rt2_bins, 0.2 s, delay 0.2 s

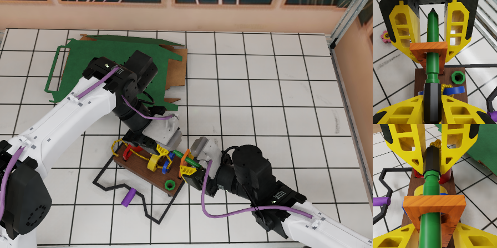R 247 -50 145, 47 77 -43, 85 -52 -1, 29. L 278 2 171, -33 -56 -76, -84 54 -4, 14. Camera 1 -4 859, 44 -5 -90, -3 -100 5

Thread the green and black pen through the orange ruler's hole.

0 127 129 126 124 130 128 207 127 127 127 128 128 128 255
